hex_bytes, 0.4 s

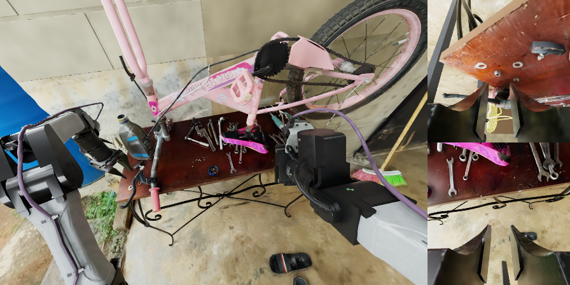R 172 409 280, -2 56 83, 100 0 2, 26. L -376 504 351, 16 99 -4, 42 -3 91, 30. Camera 558, -5 72 70, 100 7 0

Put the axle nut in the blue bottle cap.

8339F970B78884F86BB2A7437649698C4759810A89
